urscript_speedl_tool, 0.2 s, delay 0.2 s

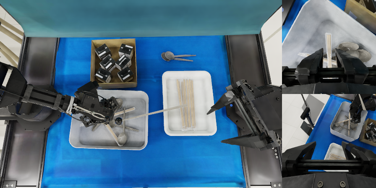R 192 458 44, -68 69 -27, -38 -1 93, 70. L -194 772 139, -36 90 25, 80 16 59, 30. Camera 832, -1 96 26, 100 1 0

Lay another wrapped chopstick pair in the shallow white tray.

speedl(in_tool([0.000, 0.000, 0.000, 0.00, 0.00, 0.00]), a=5) # right
rq_move(2) # right
speedl(in_tool([-0.001, 0.002, 0.002, 0.00, 0.00, 0.00]), a=5) # left
rq_move(160) # left
